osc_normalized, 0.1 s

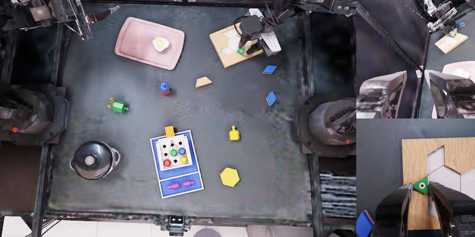R 244 -202 26, -22 45 -87, 90 43 0, 21. L 282 189 201, 39 -90 -22, -78 -19 -60, 29. Camera -104 4 708, 15 1 -99, 4 -100 0

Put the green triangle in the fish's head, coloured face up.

[0.000, 0.000, 0.000, 0.000, 0.000, 0.000, 0.62, -0.010, -0.016, -0.007, 0.005, 0.008, -0.002, 0.09]
